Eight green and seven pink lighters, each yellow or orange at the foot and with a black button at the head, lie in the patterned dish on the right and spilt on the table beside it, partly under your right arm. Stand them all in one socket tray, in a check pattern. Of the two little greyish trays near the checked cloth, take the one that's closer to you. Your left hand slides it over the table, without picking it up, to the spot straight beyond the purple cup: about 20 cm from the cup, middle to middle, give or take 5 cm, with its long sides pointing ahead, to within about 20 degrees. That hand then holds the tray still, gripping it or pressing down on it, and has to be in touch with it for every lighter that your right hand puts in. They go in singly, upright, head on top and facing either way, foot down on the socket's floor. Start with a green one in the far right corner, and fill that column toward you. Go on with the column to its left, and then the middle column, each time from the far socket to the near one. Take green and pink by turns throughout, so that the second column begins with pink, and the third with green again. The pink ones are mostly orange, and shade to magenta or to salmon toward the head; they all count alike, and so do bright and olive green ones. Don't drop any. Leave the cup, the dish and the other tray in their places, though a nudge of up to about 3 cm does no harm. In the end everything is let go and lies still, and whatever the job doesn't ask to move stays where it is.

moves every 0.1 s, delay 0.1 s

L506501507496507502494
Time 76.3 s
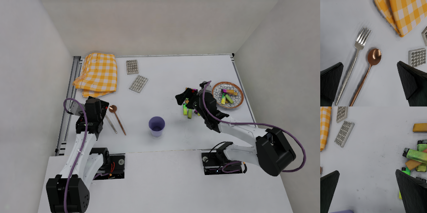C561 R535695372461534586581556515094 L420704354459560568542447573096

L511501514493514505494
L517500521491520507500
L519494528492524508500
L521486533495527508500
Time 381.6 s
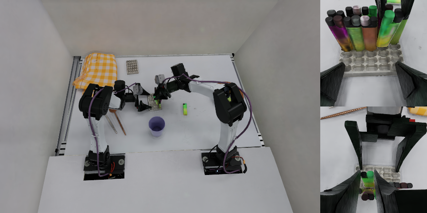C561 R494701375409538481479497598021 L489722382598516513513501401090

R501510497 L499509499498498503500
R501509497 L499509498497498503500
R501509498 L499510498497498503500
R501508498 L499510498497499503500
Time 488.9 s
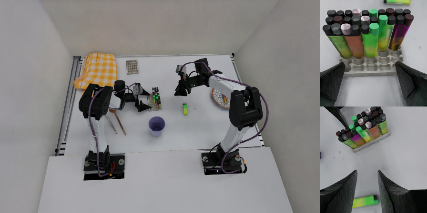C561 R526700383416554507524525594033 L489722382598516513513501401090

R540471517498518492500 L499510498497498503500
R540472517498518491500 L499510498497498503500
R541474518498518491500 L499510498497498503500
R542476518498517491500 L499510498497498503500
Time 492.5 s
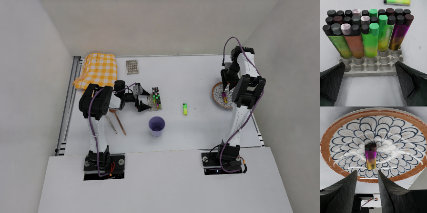C561 R605712396495600493600505501033 L489722382598516513513501401090

R503496517509500500500 L499510498497498503500
R503496517509500500500 L499510498497498503500
R503496515508500500500 L499510498497498503500
R502495512507500500500 L499510498497498503500
R501495508505500500500 L499510498497498503500
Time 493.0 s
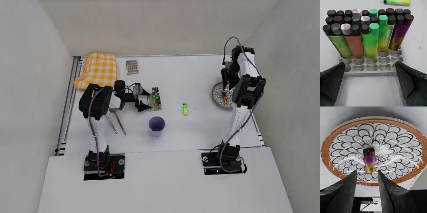C561 R606712398496600497600504500033 L489722382598516513513501401090

R500494505504499500500 L499510498497498503500
R499494503 L499510498497498503500
R498494501 L499510498497498503500
R498494500 L499510498497498503500
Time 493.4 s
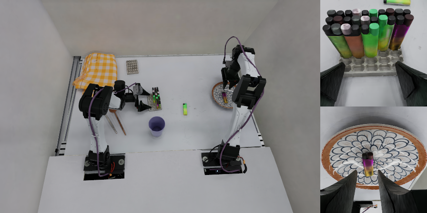C561 R606712400496600500600504500033 L489722382598516513513501401090

R499494499 L499510498497498503500
R500495499 L499510498497498503500
R500496499 L499510498497498503500
R499498499 L499510498497498503500
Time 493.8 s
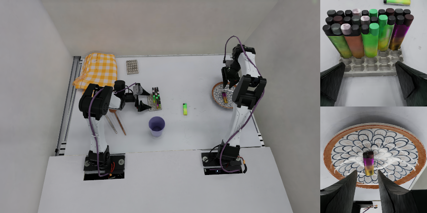C561 R606711400496600501600504501033 L489722382598516513513501401090

R499501498 L499510498497498503500
R500503498 L499509498497498503500
R500503498 L499510498497498503500
R500503498 L499510498497498503500
R499503498 L499510498497498503500
R500503498 L499510498497498503500
R500503498 L499510498497498503500
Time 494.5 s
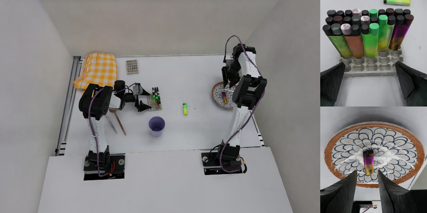C561 R606710400496600502600504501033 L489722382598516513513501401090

R500502499 L499509498497498503500
L499509498497498503500
L499510498497498503500
L499510498497498503500
R500511500499501502500 L499510498497498503500
R499519501500501504500 L499510498497498503500
R499520501500501505500 L499509498497498503500
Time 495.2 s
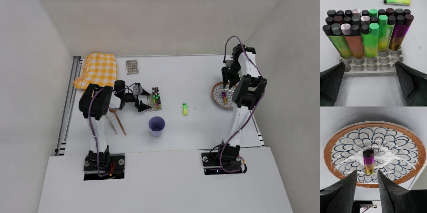C561 R606711400495600501600505501033 L489722382598516513513501401090

R500522502501501504500 L499510498497498503500
R500519505502500503500 L499510498497498503500
R499519505501500503500 L499510498497498503500
R499515506 L499510498497498503500
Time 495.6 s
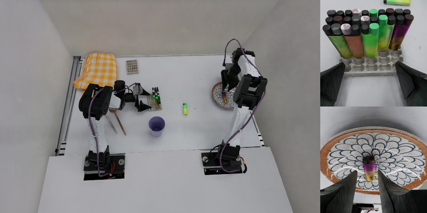C561 R606717399492600500600508500033 L489722382598516513513501401090

R499514506 L499510498497498503500
R499517503 L499510498497498503500
R499520501 L499510498497498503500
R500518500 L499510498497498503500
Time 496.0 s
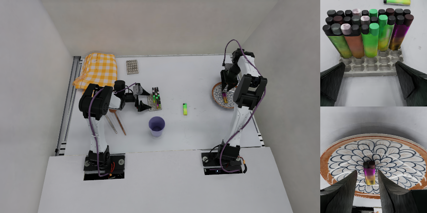C561 R606718400491600502600509500033 L489722382598516513513501401090

R500516502 L499510498497498503500
R500516502 L499509498497498503500
R500515501 L499510498497498503500
R500514500 L499510498497498503500
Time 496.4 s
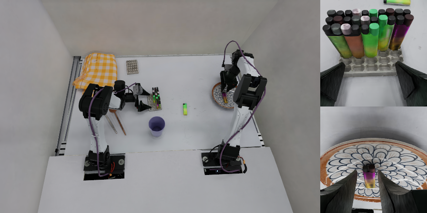C561 R606720400491600502600509500033 L489722382598516513513501401090

R500512501 L499510498497498503500
R500511501 L499510498497498503500
R500511500 L499510498497498503500
R500511500 L499510498497498503500
R500511500 L499510498497498503500
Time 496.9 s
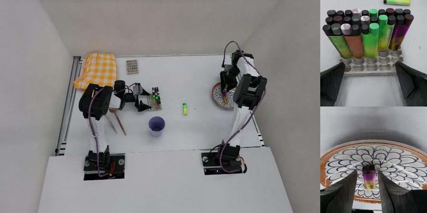C561 R606721400491600503600509500033 L489722382598516513513501401090

R499510500 L499510498497498503500
R499507500 L499510498497498503500
L499510498497498503500
L499510498497498503500
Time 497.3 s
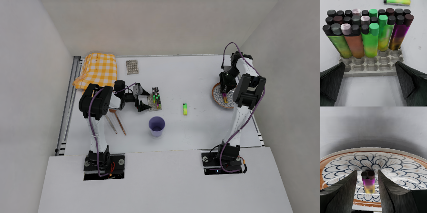C561 R606723400490600501600510500033 L489722382598516513513501401090

L499510498497498503500
R500500501501500500475 L499510498497498503500
R500501501501500500475 L499510498497498503500
R499500501500500500480 L499510498497498503500
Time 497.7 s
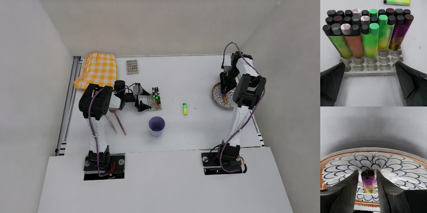C561 R606723400490599501599510500025 L489722382598516513513501401090

R499500499500500500487 L499510498497498503500
R499499499500500500487 L499510498497498503500
R500499499500500500487 L499510498497498503500
R500494499 L499510498497498503500
R500490499 L499509498497498503500
R500476500 L499509498497498503500
R500463500 L499510498497498503500
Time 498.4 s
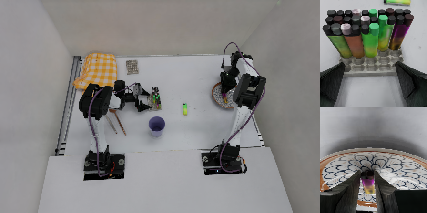C561 R606723400490599501599510500022 L489722382598516513513501401090

R500453500 L499510498497498503500
R499452498 L499510498497498503500
R498466494 L499510498497498503500
R498479491497500501490 L499510498497498503500
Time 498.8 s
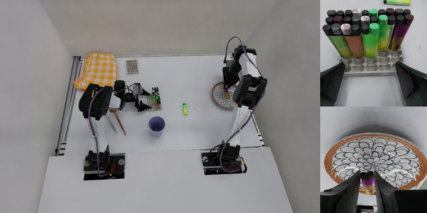C561 R606712402491599504600509500022 L489722382598516513513501401090

R498490491496500501490 L499510498497498503500
R499494493497500501490 L499510499497498503500
R499494496 L499510498497498503500
R500493498 L499510498497498503500
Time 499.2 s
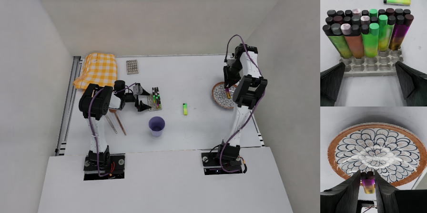C561 R606710400490599502599510500022 L489722382598516513513501401090

R499493499 L499510498497498503500
R500494500 L499510498497498503500
R500496500 L499510498497498503500
R500497500 L499510498497498503500
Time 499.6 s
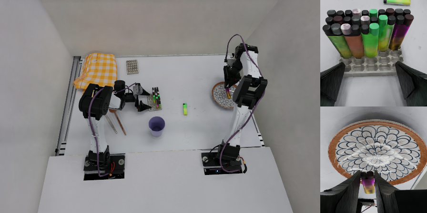C561 R606709400490599501599510500022 L489722382598516513513501401090

L499510498497498503500
L499510498497498503500
L499510498497498503500
R485488498506496503490 L499510498497498503500
R470477495513492506490 L499510498497498503500
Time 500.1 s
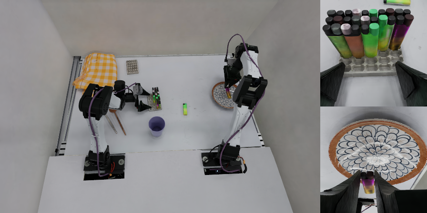C561 R606709400489599501599511500022 L489722382598516513513501401090

R459466493518489509490 L499510499497498503500
R450451499525486510490 L499509498497498503500
R448446507530485511490 L499510498497498503500
R447453506528484512490 L499510498497498503500
